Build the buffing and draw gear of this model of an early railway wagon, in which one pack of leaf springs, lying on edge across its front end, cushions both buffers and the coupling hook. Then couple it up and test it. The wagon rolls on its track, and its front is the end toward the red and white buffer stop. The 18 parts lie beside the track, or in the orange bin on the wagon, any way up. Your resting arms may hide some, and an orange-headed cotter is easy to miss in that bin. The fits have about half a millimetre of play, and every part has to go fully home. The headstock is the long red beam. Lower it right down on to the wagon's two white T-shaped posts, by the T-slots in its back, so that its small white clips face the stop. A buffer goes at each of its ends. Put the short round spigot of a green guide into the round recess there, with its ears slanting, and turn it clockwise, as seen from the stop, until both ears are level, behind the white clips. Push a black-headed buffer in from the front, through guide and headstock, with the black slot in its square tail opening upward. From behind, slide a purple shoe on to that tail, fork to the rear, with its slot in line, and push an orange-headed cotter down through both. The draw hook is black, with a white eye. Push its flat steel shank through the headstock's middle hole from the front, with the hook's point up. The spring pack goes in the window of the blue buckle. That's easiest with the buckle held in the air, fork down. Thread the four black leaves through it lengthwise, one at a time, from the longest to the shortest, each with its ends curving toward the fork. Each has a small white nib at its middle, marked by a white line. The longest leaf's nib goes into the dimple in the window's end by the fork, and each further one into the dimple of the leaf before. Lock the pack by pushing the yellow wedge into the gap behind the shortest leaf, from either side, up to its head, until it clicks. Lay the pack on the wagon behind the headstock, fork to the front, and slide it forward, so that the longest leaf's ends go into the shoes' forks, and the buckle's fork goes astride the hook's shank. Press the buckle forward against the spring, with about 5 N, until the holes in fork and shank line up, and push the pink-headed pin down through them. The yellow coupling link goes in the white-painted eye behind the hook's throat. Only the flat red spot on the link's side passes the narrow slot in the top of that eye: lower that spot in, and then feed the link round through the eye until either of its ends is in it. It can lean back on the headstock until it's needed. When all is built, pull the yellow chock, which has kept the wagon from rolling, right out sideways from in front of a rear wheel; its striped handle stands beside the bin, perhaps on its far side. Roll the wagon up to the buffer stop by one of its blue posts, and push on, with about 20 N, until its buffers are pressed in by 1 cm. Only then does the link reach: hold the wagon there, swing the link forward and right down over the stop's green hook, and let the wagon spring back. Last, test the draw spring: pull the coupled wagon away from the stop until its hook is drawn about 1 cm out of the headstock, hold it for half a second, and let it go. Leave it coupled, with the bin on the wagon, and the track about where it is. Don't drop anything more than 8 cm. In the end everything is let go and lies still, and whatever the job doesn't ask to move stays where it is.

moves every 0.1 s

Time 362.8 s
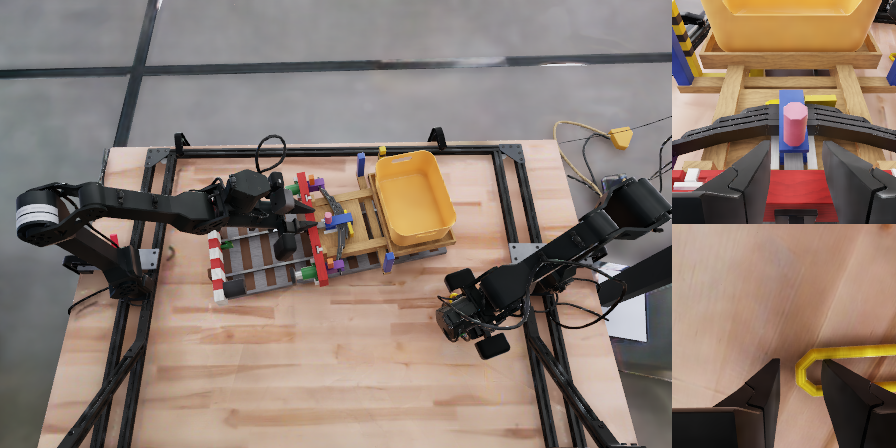C565 R568755303500600500469500595021 L484721356584550518520501402027

R499500500500500500479
R499500500500500500479
R500500500500500500489
R500500500500500500492
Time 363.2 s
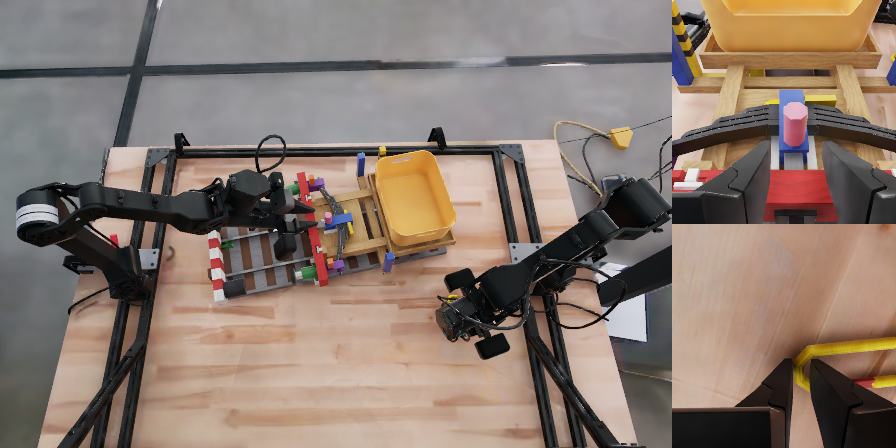C565 R568755303500600500469500595008 L484721356584550518520501402027

R500500500500500500492
R500500500500500500493
R500497500
R500494500
R500489500
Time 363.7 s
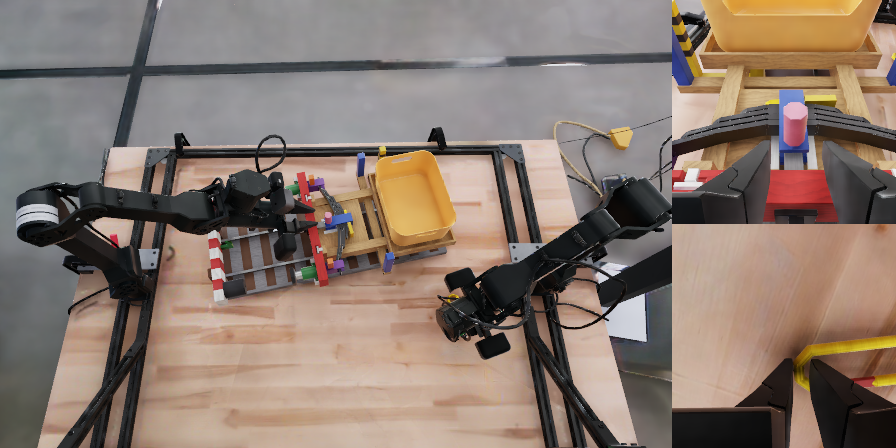C565 R568754303500600500469500595008 L484721356584550518520501402027

R500485500
R500479500
R500476500
R501485500
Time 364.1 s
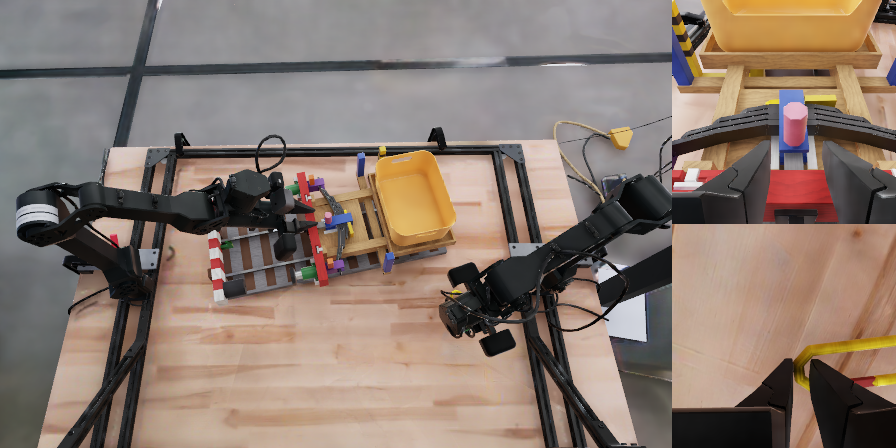C565 R568746304500600500469500595008 L484721356584550518520501402027

R501495500
hold
hold
R474489496498502510493
R419457492494505532493
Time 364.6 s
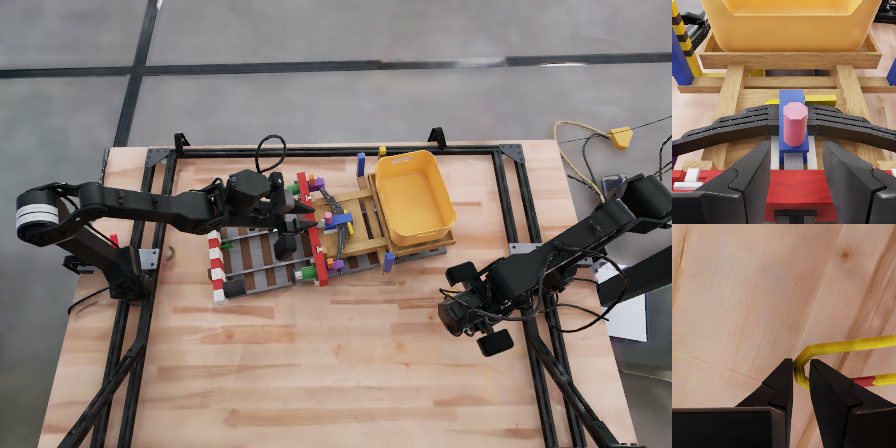C565 R560742303490599498470499596008 L484721356584550518520501402027

R381421498492508549493
R400421506495508543493
R455459506498504521493
R491491501500501504493
